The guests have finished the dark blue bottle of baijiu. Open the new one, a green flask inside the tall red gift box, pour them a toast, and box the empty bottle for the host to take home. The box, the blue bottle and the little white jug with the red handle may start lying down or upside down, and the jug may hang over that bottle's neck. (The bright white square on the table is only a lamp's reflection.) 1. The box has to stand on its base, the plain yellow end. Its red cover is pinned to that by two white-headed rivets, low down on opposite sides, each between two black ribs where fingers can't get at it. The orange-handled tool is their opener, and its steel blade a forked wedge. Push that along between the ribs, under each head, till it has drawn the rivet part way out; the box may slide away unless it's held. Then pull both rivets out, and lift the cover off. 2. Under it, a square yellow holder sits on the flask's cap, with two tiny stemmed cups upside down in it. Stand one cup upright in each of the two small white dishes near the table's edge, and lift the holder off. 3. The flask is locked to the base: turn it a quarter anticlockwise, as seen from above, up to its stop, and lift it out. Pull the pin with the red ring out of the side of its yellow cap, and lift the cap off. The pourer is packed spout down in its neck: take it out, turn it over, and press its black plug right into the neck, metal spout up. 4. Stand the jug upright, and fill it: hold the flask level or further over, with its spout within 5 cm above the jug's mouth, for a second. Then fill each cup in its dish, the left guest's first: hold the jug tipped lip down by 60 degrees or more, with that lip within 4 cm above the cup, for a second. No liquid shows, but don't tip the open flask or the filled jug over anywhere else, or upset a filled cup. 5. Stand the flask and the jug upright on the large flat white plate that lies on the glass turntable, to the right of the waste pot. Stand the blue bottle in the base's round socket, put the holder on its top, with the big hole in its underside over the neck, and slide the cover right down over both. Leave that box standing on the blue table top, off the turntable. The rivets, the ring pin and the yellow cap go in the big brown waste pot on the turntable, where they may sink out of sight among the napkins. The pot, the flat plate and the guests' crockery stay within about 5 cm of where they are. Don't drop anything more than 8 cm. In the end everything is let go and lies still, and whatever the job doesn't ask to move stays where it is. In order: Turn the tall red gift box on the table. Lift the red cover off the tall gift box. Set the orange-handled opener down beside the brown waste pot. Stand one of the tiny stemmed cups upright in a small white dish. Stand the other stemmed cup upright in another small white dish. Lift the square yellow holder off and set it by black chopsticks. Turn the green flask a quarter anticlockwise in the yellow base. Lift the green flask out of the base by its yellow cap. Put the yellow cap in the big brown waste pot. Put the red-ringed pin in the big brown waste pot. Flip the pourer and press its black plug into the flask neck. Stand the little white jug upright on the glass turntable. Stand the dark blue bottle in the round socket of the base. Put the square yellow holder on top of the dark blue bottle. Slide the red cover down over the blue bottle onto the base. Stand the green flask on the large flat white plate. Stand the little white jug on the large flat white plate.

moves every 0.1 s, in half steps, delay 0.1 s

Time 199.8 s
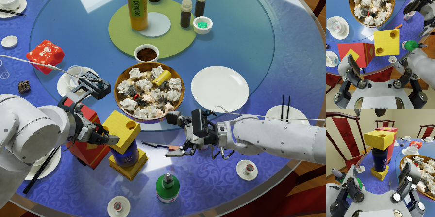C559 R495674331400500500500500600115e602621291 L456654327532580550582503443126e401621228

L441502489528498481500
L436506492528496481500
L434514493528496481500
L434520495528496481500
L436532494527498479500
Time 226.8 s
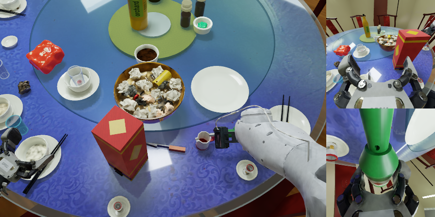C559 R573703349528587541493459591079e564596265 L417662324556500583583500444126e393644196

R506496503e513498505
R504498503
R504498503
R506498503
R504498503
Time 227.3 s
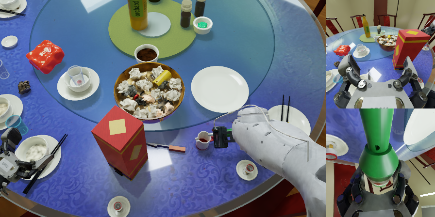C559 R573703349529586541492459591079e565596265 L417662324556500583583500444126e393644196

hold
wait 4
R500516500501502516490
R498532500500502531490
R501540494497502536490
R497538493497500538490e581502522
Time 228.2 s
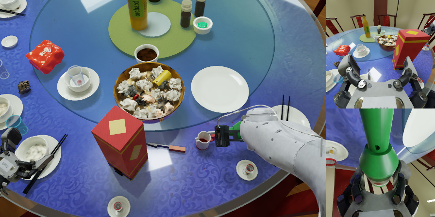C559 R573706350517589542498457590079e571596267 L417662324556500583583500444126e393644196

R493528495497500538490e582504518
R487520493497502538490
R482502497499502538490
R480488496499502538490
R476476497501500539490
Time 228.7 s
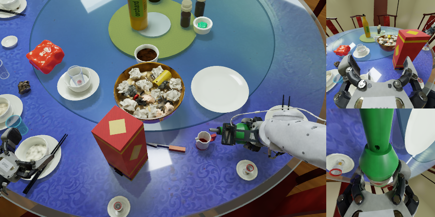C559 R569710350483590541514461591079e591597270 L417662324556500583583500444126e393644196

R474474497501500539490
R470474496499500538490
R466474497499500538490
R463472501499500538490
R463472501501500539490
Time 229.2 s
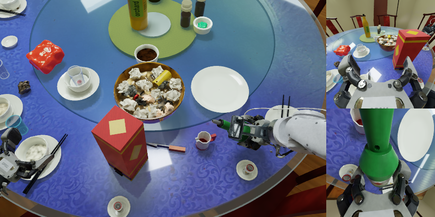C559 R562704349454579540526469591079e605600268 L417662324556500583583500444126e393644196

R459474500501500539490e557528501
R455476500498500540490
R459476512501504539490
R468478528503510535490
R484482550505516527490
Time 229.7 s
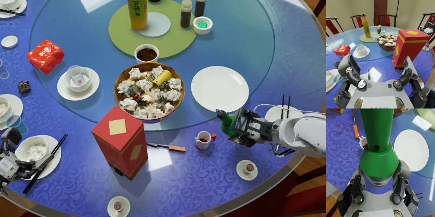C559 R554699351434562543537477590079e615606270 L417662324556500583583500444126e393644196

R496486564506522522490
R501488559507520516490
R499490559505518515490
R499488567507520516490
R500488563507520516490
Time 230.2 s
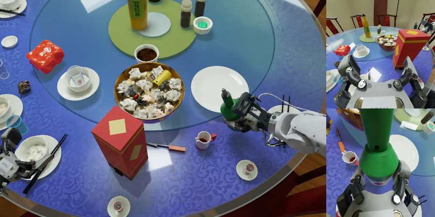C559 R555697369436548560558480579079e618613276 L417662324556500583583500444126e393644196

R500490561505520515490
R501492567507522518490
R500490563507518516490
R500494561507518516490
R501492569509522516490
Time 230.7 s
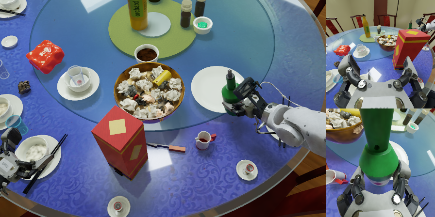C559 R557696385443537574574484565079e616620283 L417662324556500583583500444126e393644196

R500496561507520516490
R496496560507520516490
R499496569507522516490
R498496563507518516490
R498498563507518516490e482546529
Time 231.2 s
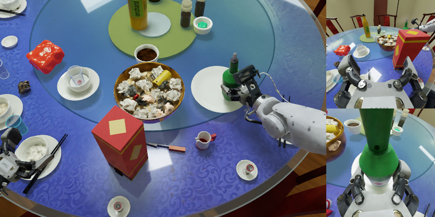C559 R559696402455526585587491548079e612629291 L417662324556500583583500444126e393644196

R500500563508520514490
R497498557506518513490
R494496533504510509490
R495500526505506507490
R497504526505506507490
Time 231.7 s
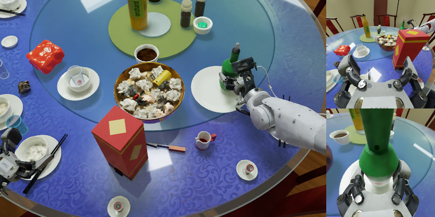C559 R560697413465520591593496537079e608637296 L417662324556500583583500444126e393644196

R497506524505508507490
R497502518503506507490
R494504509
R495506505
R494508501e485502505
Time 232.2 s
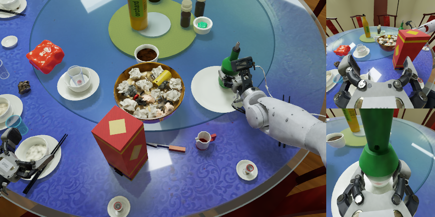C559 R560701417469518593595499532079e604642298 L417662324556500583583500444126e393644196

R494506501e483500505
R496506501
R498502502
R498500502502500502533
R496498499502500502533
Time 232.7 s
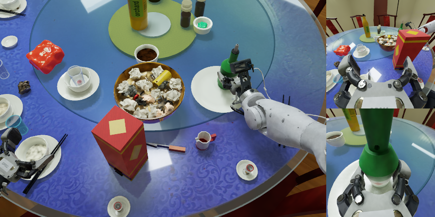C559 R560702417469517593595499532082e602643299 L417662324556500583583500444126e393644196

R496500499500500502528
R496502499500498502509
R494502497
hold
hold
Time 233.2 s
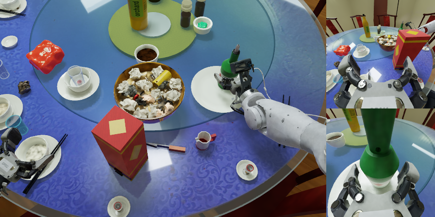C559 R560702417468517593595500532110e603642299 L417662324556500583583500444126e393644196

hold
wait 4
R509494473
R519490445
R525488432
R513492456
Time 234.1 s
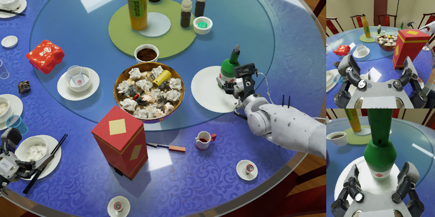C559 R563701408468516593595500533110e608639296 L417662324556500583583500444126e393644196

R507498454498490498468
R506500438498480498468
R514504448498486500479
R508506449498480498495
R498510436499468496500
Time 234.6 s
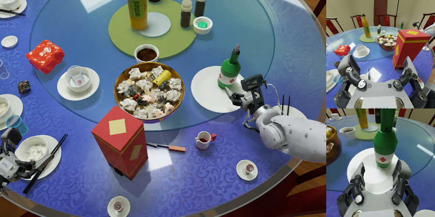C559 R562701395454518587588499547079e616633290 L417662324556500583583500444126e393644196

R506510456498482498500
R506510456498482498500
R498510438498468498500
R508510459498480498500
R506508460498480498500
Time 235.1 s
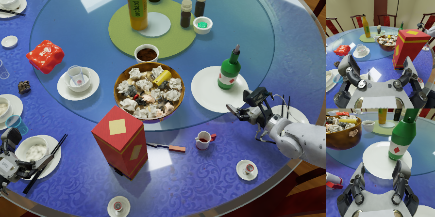C559 R562704382437520575576498565078e621631286 L417662324556500583583500444126e393644196

R493510440498468498500
R496516436497466495500
R491516439497466495500
R486514446499466496500
R483516450497466495500
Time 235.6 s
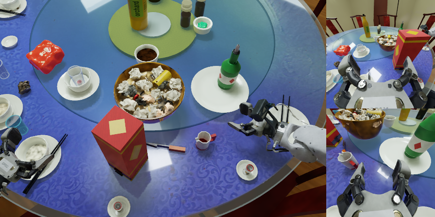C559 R558707365416523550551498586078e623631285 L417662324556500583583500444126e393644196

R477518453497464493500
R472518456497464493500
R468516463497468495500
R473514472499472496500
R478512477501478496500
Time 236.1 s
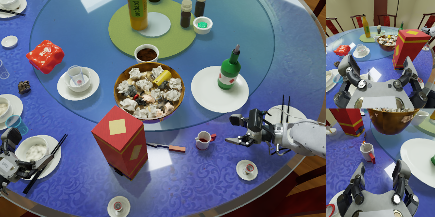C559 R552711354407528523524499597078e620633288 L417662324556500583583500444126e393644196

R488506489500488498500
R489504492498490498500
R488506489500488498500
R488506489500488498500
R489506492498492498500
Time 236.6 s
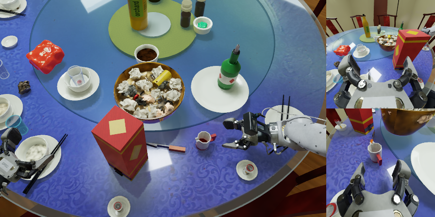C559 R548713349405530510510500600078e617635291 L417662324556500583583500444126e393644196

R491504494500492498500
R492504490500490498500
R491504492500492498500
R493502497500494498500
hold
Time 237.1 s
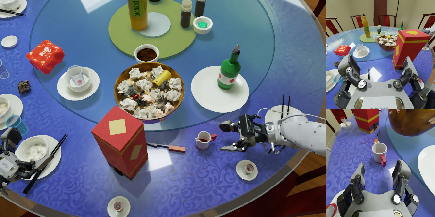C559 R546714347405531503503500600078e615636292 L417662324556500583583500444126e393644196

hold
hold
hold
R477514502
R458524504500496500500
R457526500
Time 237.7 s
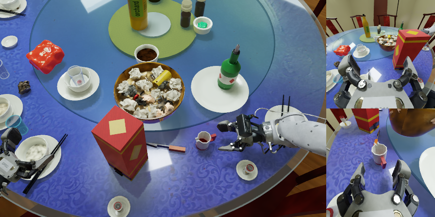C559 R541716347405531501501500600078e612637293 L417662324556500583583500444126e393644196

R467518504
R473516501
R475512501500498500500
R482510501
R485506501
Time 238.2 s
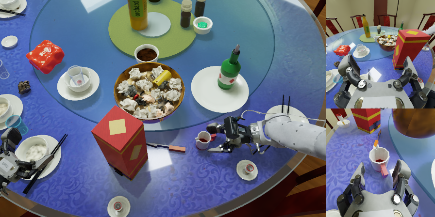C559 R535719347405531500500500600078e608640297 L417662324556500583583500444126e393644196

R485506501e480500506
R485506501e478498508
R488508500
R490506500
R494504501500500500460
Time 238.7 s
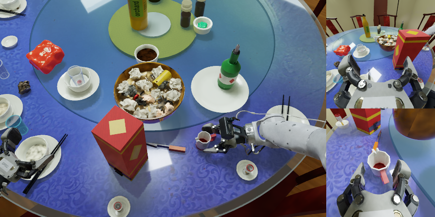C559 R531720348405531500500500600078e604640298 L417662324556500583583500444126e393644196

R498502500500500500460
R500500500500500500460
R500500500500500500460
R500500502500500500460
R500500502500500500460
